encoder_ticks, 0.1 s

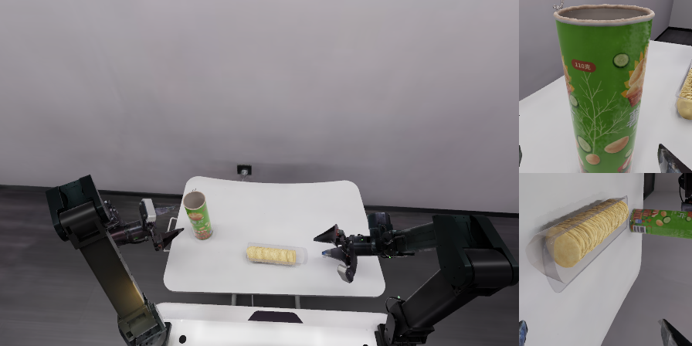R joints 2 93 26 2 -60 -155, 247 -153 108, 18 87 -46, 10 45 89, 86. L joints 34 123 60 -61 81 127, 321 312 133, 46 -87 -15, -88 -47 0, 87. Camera -113 57 886, 64 -1 -77, 1 -100 2
2069,3111,2343,2066,1367,283,86,2436,3447,2735,1357,2968,3495,87

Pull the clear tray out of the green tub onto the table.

done
